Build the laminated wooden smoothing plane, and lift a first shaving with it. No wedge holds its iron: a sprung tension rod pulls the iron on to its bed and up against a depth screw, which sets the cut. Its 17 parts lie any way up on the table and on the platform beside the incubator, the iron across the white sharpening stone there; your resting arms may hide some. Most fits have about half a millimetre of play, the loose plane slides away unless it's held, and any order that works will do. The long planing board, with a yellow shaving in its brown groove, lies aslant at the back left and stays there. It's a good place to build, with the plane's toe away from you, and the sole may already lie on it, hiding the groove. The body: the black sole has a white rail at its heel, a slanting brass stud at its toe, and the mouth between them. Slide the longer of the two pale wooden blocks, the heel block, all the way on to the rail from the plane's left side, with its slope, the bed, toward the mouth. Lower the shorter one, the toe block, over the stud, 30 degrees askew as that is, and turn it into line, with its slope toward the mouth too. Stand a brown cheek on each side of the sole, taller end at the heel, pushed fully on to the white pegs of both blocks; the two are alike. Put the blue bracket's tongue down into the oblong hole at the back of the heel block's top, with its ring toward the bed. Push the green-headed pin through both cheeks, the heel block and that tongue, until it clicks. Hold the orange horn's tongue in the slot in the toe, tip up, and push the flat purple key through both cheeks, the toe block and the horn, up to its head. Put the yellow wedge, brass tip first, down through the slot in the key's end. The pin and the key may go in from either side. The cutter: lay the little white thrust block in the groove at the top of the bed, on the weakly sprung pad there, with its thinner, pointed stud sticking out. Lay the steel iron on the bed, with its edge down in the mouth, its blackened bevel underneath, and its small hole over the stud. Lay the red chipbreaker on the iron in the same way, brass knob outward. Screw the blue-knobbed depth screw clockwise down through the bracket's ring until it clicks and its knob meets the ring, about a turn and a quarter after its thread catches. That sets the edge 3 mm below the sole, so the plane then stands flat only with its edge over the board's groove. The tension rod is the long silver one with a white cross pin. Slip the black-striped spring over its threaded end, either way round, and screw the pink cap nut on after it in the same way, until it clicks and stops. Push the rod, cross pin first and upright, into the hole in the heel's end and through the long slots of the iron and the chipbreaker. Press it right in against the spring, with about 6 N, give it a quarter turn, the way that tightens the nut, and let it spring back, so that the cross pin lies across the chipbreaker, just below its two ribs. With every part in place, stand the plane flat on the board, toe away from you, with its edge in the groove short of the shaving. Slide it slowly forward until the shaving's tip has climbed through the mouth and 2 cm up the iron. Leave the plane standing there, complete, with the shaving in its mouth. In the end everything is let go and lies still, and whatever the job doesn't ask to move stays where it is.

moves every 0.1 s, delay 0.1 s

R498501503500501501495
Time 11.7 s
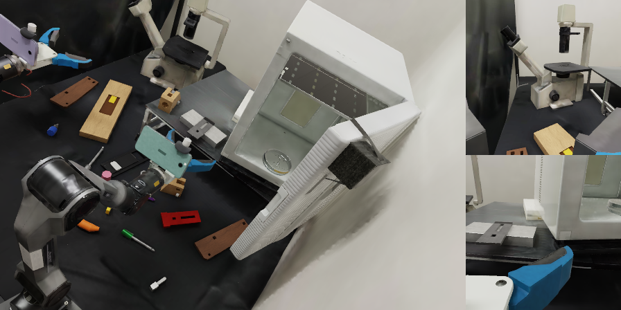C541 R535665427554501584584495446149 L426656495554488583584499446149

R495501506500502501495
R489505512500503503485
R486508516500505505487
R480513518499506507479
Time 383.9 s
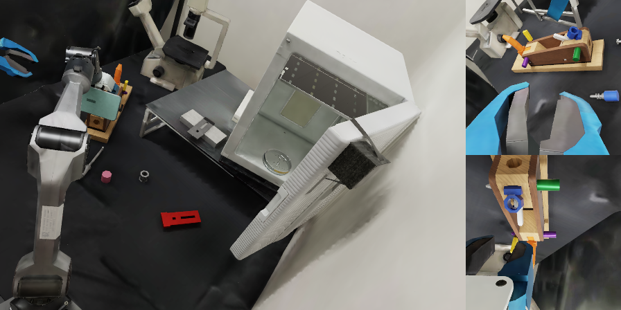C541 R458674470503577564400500505036 L404667461574547548524548415029

R546497489500507500513
R544496488500507500513
R545496487500507500507
R533497492500505500500
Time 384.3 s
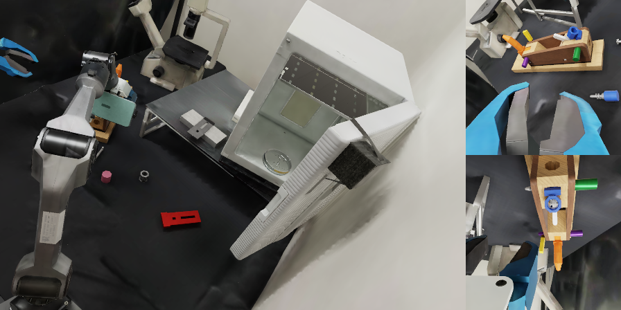C541 R472671466508577563401500512049 L404667461574547548524548415029

R533498490500505499513
R535498486500505499513
R541498483500506500506
R533498488500505500500
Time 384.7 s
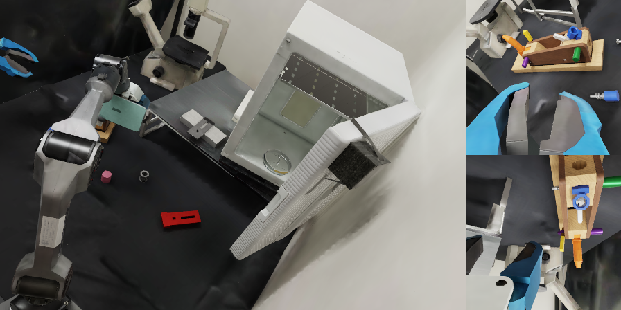C541 R483669462511577562402500518061 L404667461574547548524548415029

R533497488501505500509
R534498484501506500509
R539497480500507500500
R531498486500506500500
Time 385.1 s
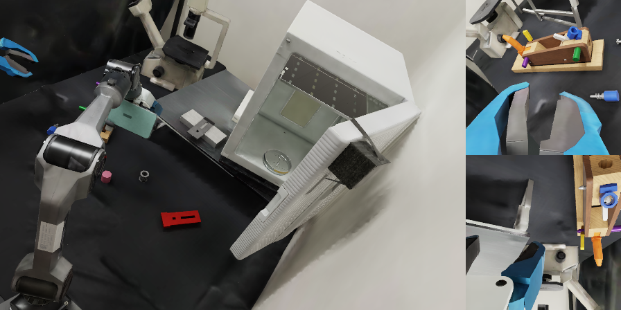C541 R493667457515577562403500523069 L404667461574547548524548415029

R531498485500505499500
R533500480500506500500
R539500476500507500500
R530500484500506500500
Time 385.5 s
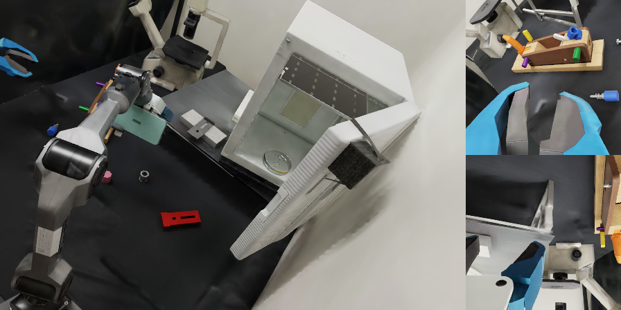C541 R503665451519577561404500529069 L404667461574547548524548415029

R531498486500506499500
R533498485500507500500
R539498481500508500500
R538499481500508500500
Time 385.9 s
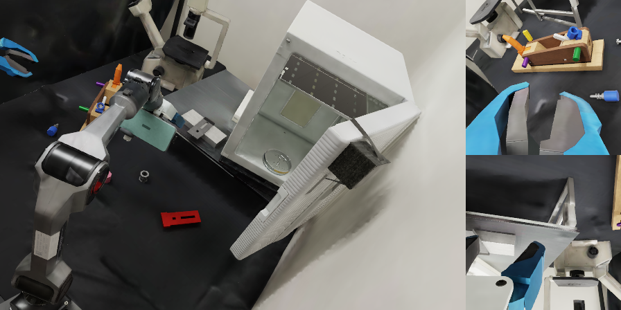C541 R513662446524576561407500536069 L404667461574547548524548415029

R532502483499507500500
R526503486499506500500
R521504488498505501500
R518504490498504501500
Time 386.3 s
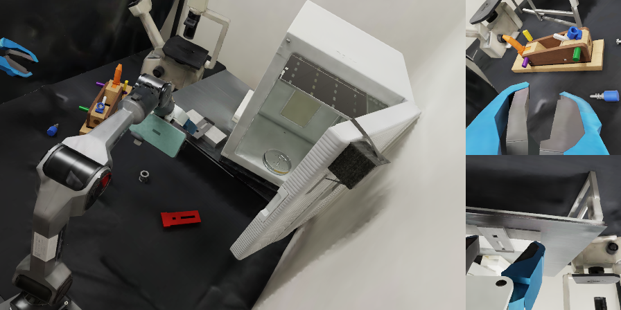C541 R521661442528576559409500542069 L404667461574547548524548415029

R515503492499503500500
R513503495
R512502495500503500500
R512502495500503500500
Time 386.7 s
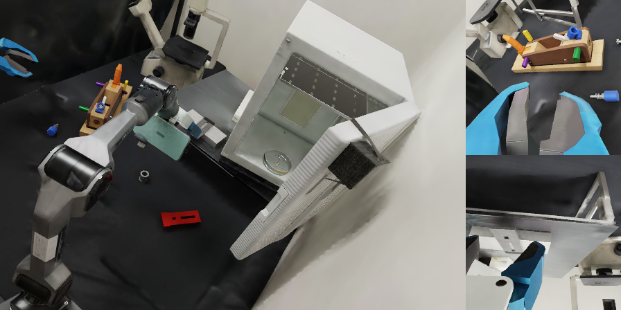C541 R524661440529576558410501544069 L404667461574547548524548415029

R513502495500503500500
R513501494500503500500
R511501496
R508501497
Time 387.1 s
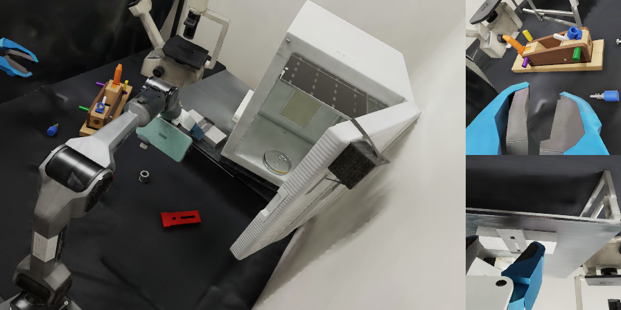C541 R526661439530576558411501546069 L404667461574547548524548415029

R506501498
R505501498
R505502498
R505501498
R504501499
R503501500
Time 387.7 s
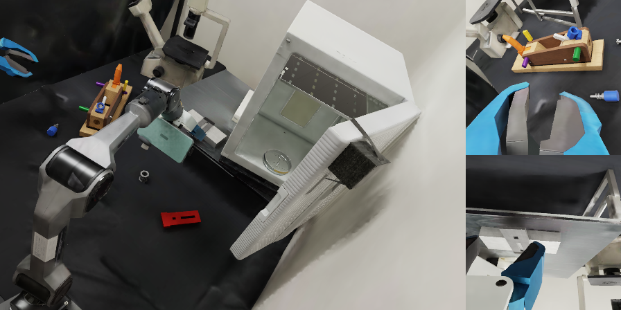C541 R528661439531576557411501546069 L404667461574547548524548415029

hold
hold
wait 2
R503509505
R506516509500501501500
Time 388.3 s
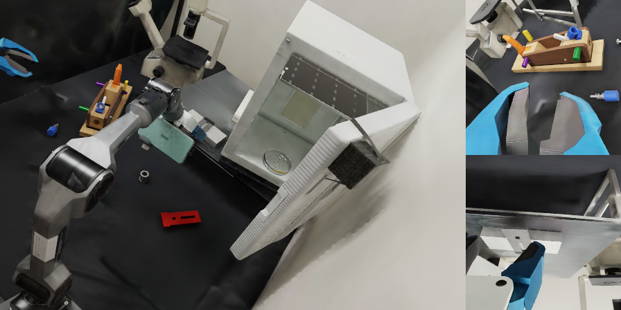C541 R528661439531576557411501547069 L404667461574547548524548415029

R508525514
R510533516
R508531514
R507526512
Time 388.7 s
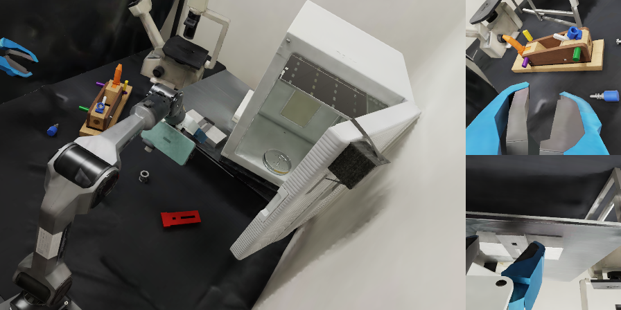C541 R531669443531576557412501547069 L404667461574547548524548415029

R505519509
R504516508
R502512504
R501508502
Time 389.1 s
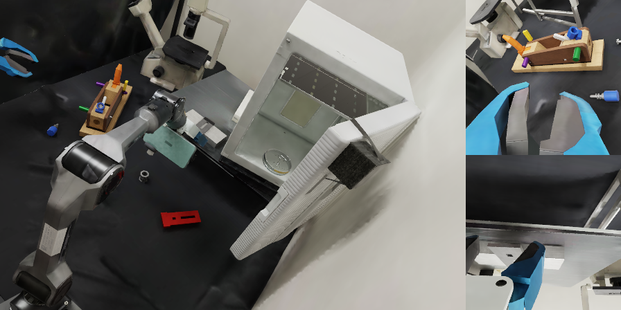C541 R532673446531576557412500547069 L404667461574547548524548415029

R500506500500501501460
R501505500500501501460
R501505500500501501472
R500505500500501501485
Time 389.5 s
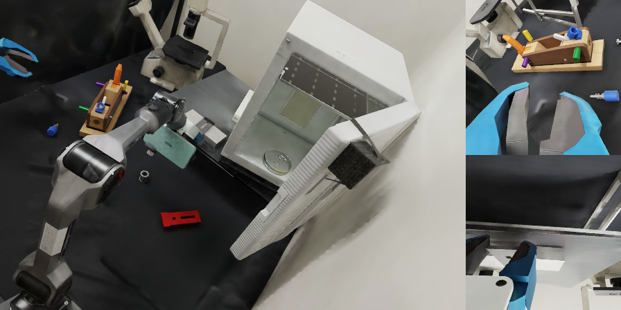C541 R532673446531576557412500547043 L404667461574547548524548415029

R500505500500501501485
R500505499500500501485
R500494499
R500483498
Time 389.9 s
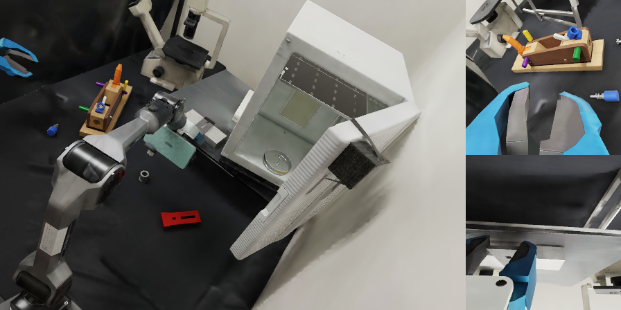C541 R532673447531575558412499547043 L404667461574547548524548415029

R499474497
R499465497
R499467500
R500471503503499497490
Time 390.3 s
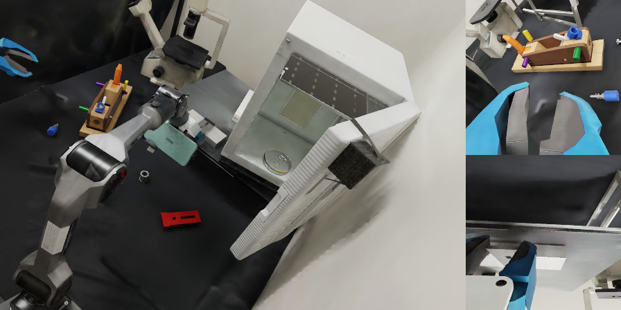C541 R532670444529579554412499548043 L404667461574547548524548415029

R501477505504499497490
R500480505504499497490
R501480505504499497490
R500479505504499497490
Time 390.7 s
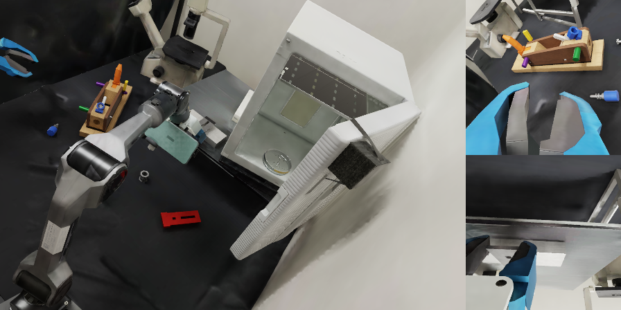C541 R532669445529579554412499548043 L404667461574547548524548415029

R500481504504499497490
R500485503503499498490
R500490502
R500493502
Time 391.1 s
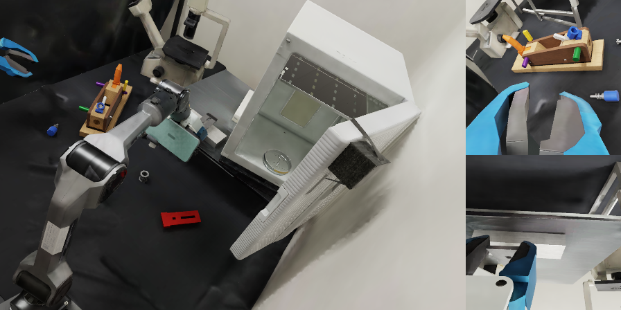C541 R532666445530577556412499548043 L404667461574547548524548415029

R500496501
R500498501
hold
hold
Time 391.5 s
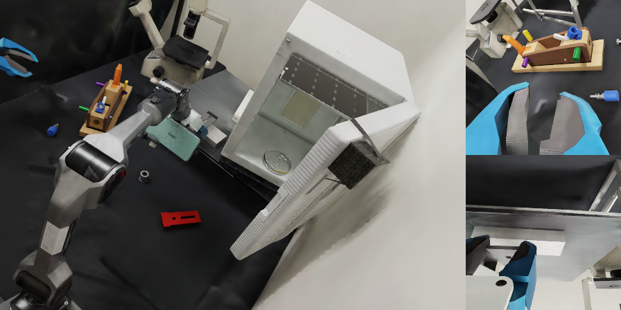C541 R532665445530577557412499548043 L404667461574547548524548415029

hold
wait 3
R497499503502501501490
R495498506504503503490
R489497512508506507490
